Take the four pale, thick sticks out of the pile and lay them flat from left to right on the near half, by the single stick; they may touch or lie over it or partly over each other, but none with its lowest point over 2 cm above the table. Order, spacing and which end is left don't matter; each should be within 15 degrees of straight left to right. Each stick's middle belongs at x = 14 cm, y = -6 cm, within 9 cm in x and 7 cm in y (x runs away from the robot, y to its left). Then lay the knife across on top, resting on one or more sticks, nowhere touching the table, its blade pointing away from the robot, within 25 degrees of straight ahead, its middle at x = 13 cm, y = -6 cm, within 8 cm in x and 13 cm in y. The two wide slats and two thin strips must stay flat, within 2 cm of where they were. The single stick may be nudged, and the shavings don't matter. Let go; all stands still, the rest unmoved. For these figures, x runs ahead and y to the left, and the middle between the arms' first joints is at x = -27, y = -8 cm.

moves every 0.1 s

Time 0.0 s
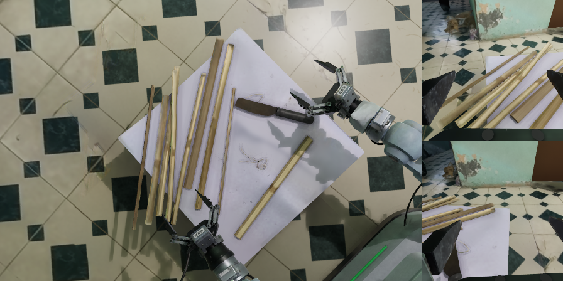C588 R551817304423528557559500580102e683807209 L474817226440528575578501562102e578809102

L499506509494504498500
L497512518487509496500
L495510523486511496500e440497505
L494510523486511496500e437494507
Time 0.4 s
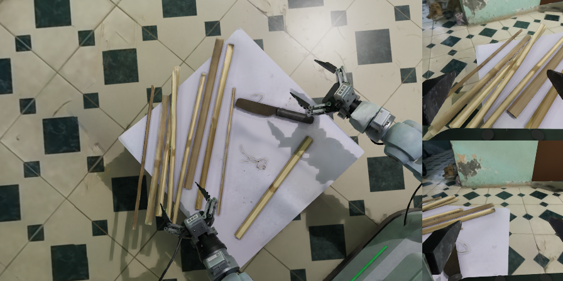C588 R551817304423528557559500580102e683807209 L474823233452545575586505552102e560806103

L495513523484511496460
L495512524485511496460
L494520520481512497460e376419496
L492519519481512498460e402421518
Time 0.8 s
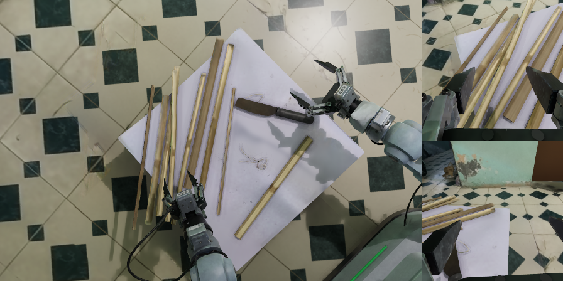C588 R551817304423528557559500580102e683807209 L473829242469564570593506536054e519784101

L493516521483512498460
L491514521484511497473
L490515520483511497488e451429552
L486514518483511498500e462430559
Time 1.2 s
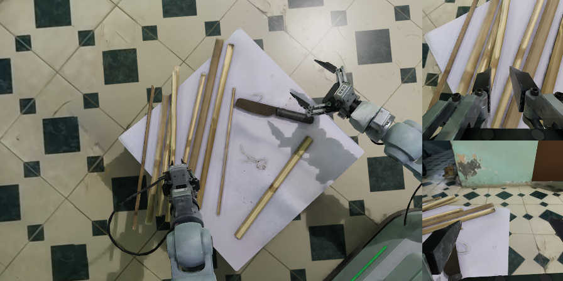C588 R551817304423528557559500580102e683807209 L473836251486581557598505517021e495759118

L486506510490506500500
L486505508492504501500
L494511510490506498500
L495508514490507498500e494466547
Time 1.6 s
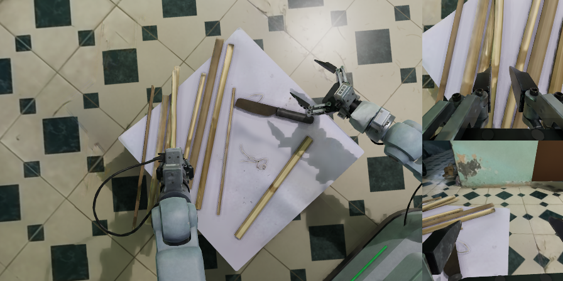C588 R551817304423528557559500580102e683807209 L472839256493587548600504508021e490745133

L490503506494503500500
L489504504495502500500
L496506505495503499500
L496504507495503500500e502481528
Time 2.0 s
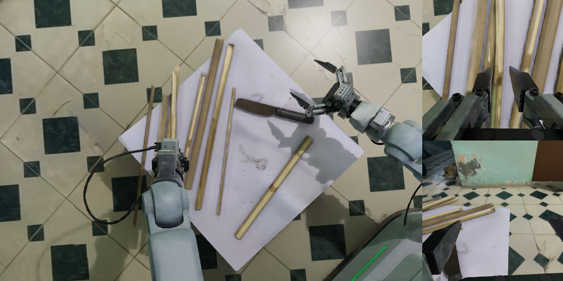C588 R551817304423528557559500580102e683807209 L471841259498591541600502502021e490738145

L495504505495502499500e503480527
L493503504495503500500
L493504505496503500500
L494503505497502500500
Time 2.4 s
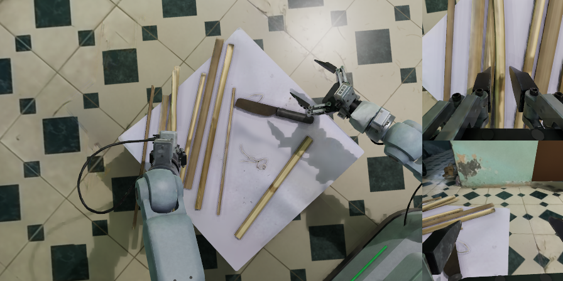C588 R551817304423528557559500580102e683807209 L470843261501594535600500497021e491734154

L496502502e504489515
L497500500e502489509
L496500498
hold
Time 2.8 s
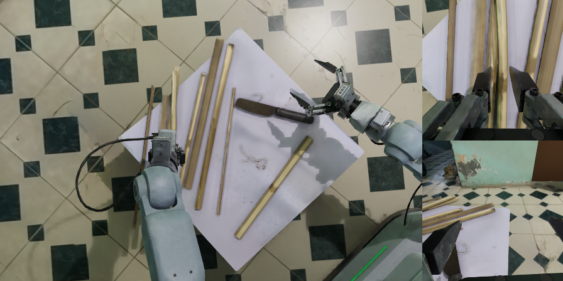C588 R551817304423528557559500580102e683807209 L469843261501594534600500497021e492731157

hold
hold
hold
L502502497
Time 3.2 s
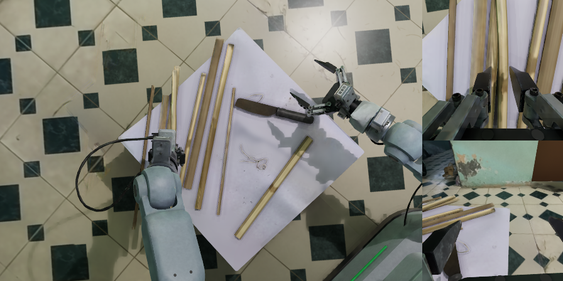C588 R551817304423528557559500580102e683807209 L469843261501594534600500497021e492731157

L504504495
L506511494e501495503
L507518494e502496507
L503518494
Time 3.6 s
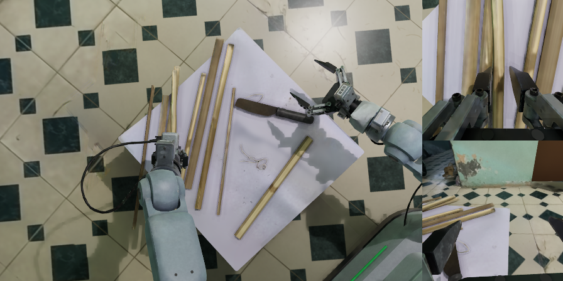C588 R551817304423528557559500580102e683807209 L471847260501594535600500498021e492730158

L502514497
L499508499499500500479
L496503499499500500479e503492510
L496500500500500500488e502491508
